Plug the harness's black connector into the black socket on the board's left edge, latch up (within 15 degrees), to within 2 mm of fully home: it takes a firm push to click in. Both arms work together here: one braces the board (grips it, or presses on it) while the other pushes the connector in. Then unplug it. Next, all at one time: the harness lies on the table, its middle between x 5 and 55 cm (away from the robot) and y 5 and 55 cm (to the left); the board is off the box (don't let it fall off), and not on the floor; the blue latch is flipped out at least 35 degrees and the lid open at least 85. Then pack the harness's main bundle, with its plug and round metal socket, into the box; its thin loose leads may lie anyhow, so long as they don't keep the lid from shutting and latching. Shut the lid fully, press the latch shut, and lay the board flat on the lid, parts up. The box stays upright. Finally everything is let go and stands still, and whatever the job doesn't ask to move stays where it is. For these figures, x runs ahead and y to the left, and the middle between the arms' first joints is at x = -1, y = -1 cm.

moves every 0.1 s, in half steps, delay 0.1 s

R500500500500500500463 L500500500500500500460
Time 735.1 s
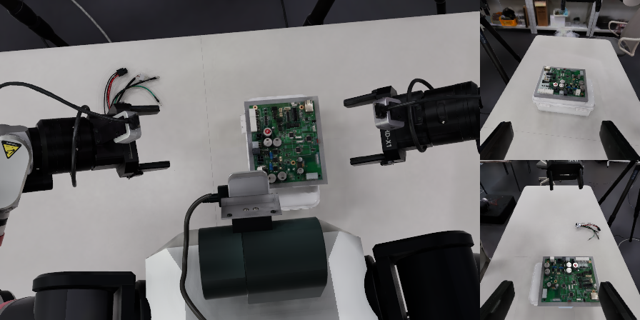C581 R546709292413549493493501600087e614698238 L467716294588544517519499402087e397696221

R500500500500500500463 L500500500500500500460
R500500500500500500476 L500500500500500500460
R500500500500500500495 L500500500500500500468
L500500500500500500480
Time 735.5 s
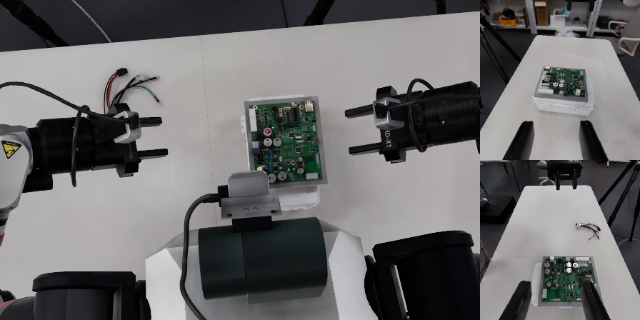C581 R546709292413549493493501600051e614698238 L467716294588544517519499402038e397696221

L500500500500500500492
hold
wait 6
L504498502e500500502
L513494507501500492500e501502506
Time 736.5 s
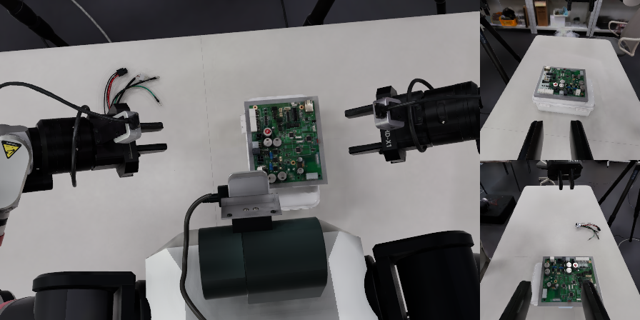C581 R546709292413549493493501600051e614698238 L468716294588544517519498402025e397696221

L527486517501500484500e503504514
L538480524500498478500e504506522
L549476533499496472500e505506529
L554476541497494468500e507508535
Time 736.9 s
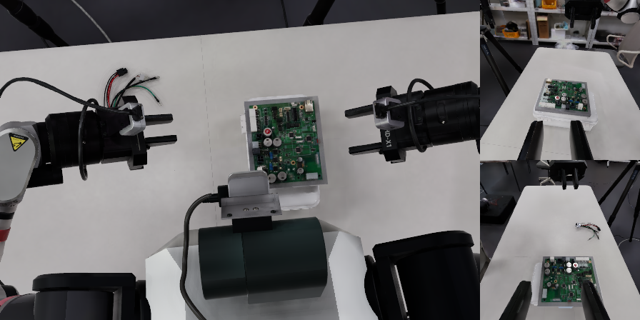C581 R546709292413549493493501600051e614698238 L475712299594530518520496402025e398697225

L556478549495490465500e508508541
L553486557491486467500e510506545
L550500567487482471500e512504549
L545516574484478476500e513502553
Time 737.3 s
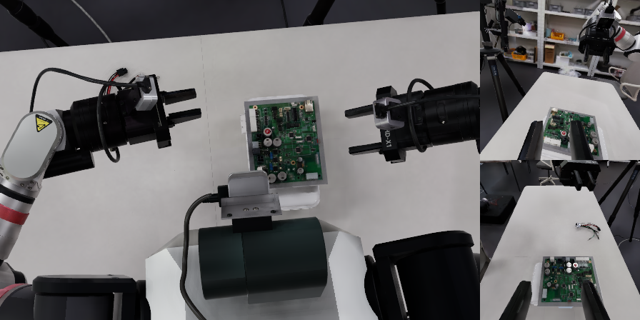C581 R546709292413549493493501600051e614698238 L486709311596508527528485405025e400698234

L539538578479474484500e515500556
L531564579474470494500e515496556
L521592576472468503500e517494556
L508618571468466515500e517490558
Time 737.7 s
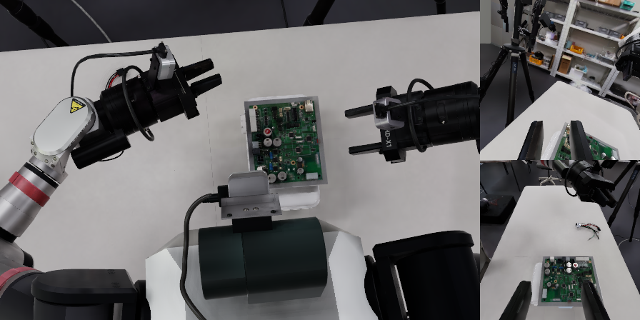C581 R546709292413549493493501600051e614698238 L492721327588508547547468418025e403697246

L488640563467466527500e517486556
L465654551468468537500e517484554
L442660539472470546500e517482552
L417656525473472552500e518480548
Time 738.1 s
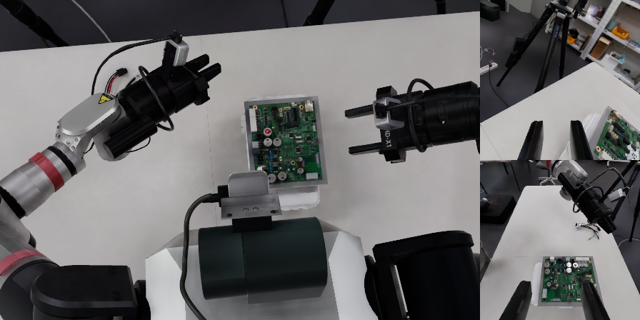C581 R546709292413549493493501600051e614698238 L486748338571536560570465438025e406694255

L392646514473472558500e516476546
L373628506476474560500e514476541
L359604501478478560500e515476538
L354580497480480560500e513476533
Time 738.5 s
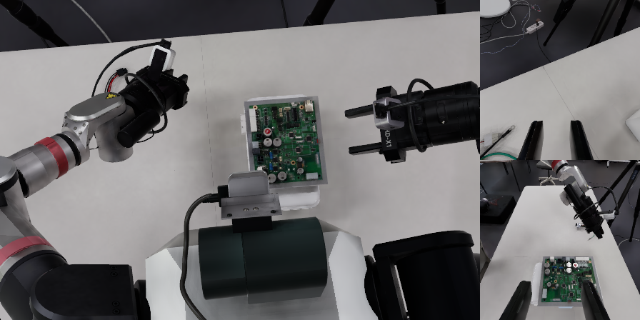C581 R546709292413549493493501600051e614698238 L463777340536570561590490458025e409690264

L354554495483482557500e511478529
L364534493485484549500e510478525
L378518495488486543500e508480521
L402506495491490535500e506484517
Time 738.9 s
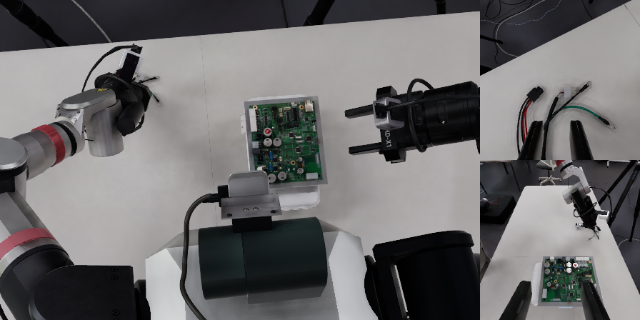C581 R546709292413549493493501600051e614698238 L430788339494585553592525471025e412685270

L430500496494492524500e505488513
L460498498497496514500e503492506
L484498501497498506500e502498502
hold
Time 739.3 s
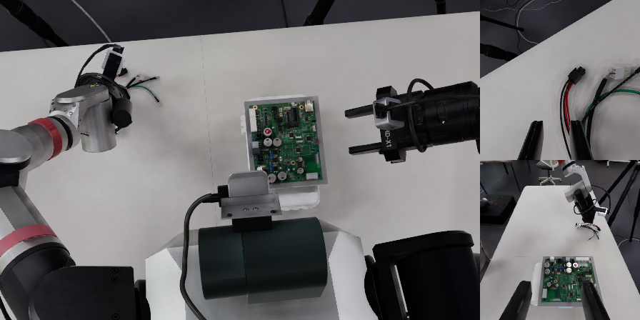C581 R546709292413549493493501600051e614698238 L421788338483585550590534473025e412683272

hold
hold
hold
L500506502e504506500
L499520508e518518502
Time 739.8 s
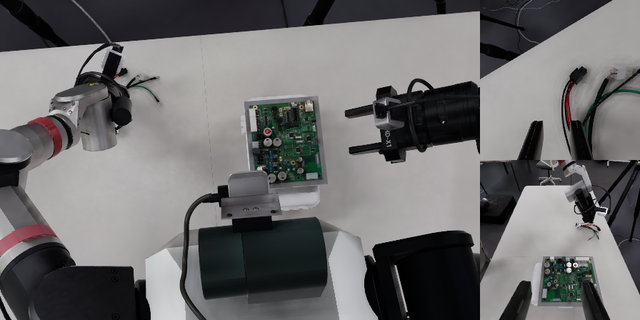C581 R546709292413549493493501600051e614698238 L420788339482585550590534473025e414685272

L503534514e534530505
L503542516e544538504
L503540516e546538502
L501532512e540532500
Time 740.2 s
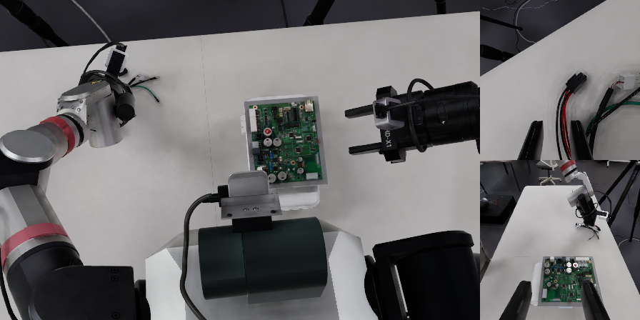C581 R546709292413549493493501600051e614698238 L421794342483585550590534473025e419689273

L501520508e526520498
L500508502e510508499
hold
hold
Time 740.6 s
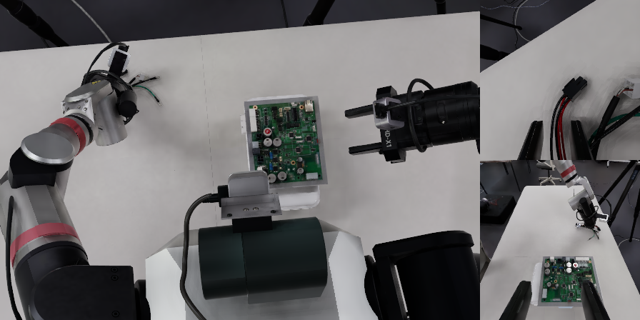C581 R546709292413549493493501600051e614698238 L421798343482585549590534473025e424693273

hold
hold
L500500502502500498475
L500500502502500498475
L498500500500500500487
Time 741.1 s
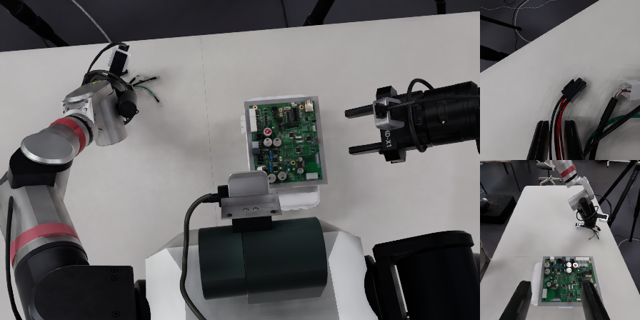C581 R546709292413549493493501600051e614698238 L422798343483585550590534474012e424693273

L498500500500500500488
L498500500500500500488
L498500500500500500488
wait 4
L507466495
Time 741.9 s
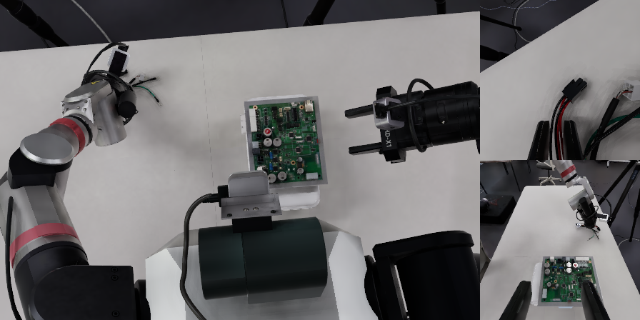C581 R546709292413549493493501600051e614698238 L421798343483585550590534473012e422691273

L511430491
L520410498
L522412496
L514448497
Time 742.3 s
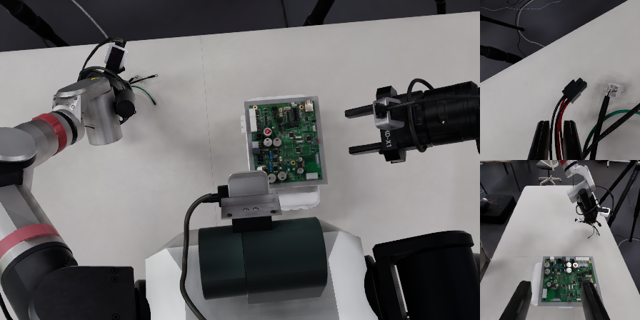C581 R546709292413549493493501600051e614698238 L423783340482585549590534473012e413683273

L508482503
L504498500
hold
hold
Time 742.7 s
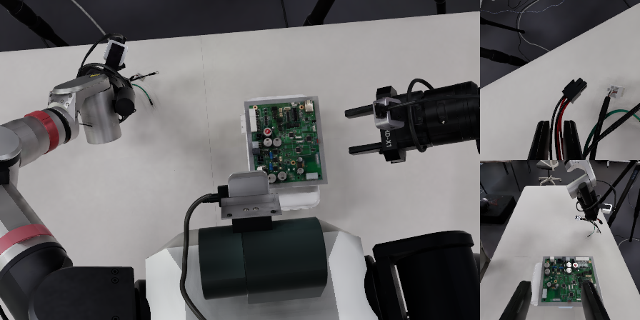C581 R546709292413549493493501600051e614698238 L424781341483585550590534473012e411680273

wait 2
L506496503500496498490e502500502
L517490508503488492490e504500502
L539480514506476482490e508502505
L559470517504466474490e509502507
L572460521505456468490e513502509
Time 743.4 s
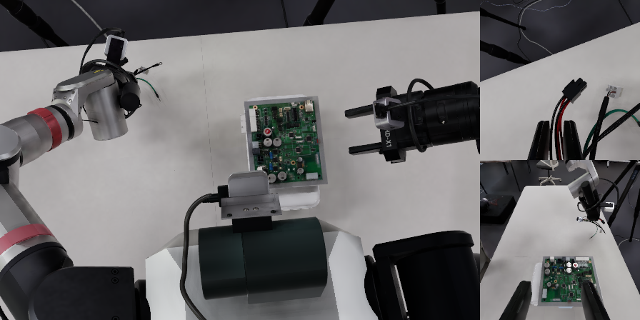C581 R546709292413549493493501600051e614698238 L429778342483585549596526487012e411679274

L584450522505448462490e513502509
L597438519502444456490e515500511
L601428515498440452490e515500511
L603416512497440449490e515500511
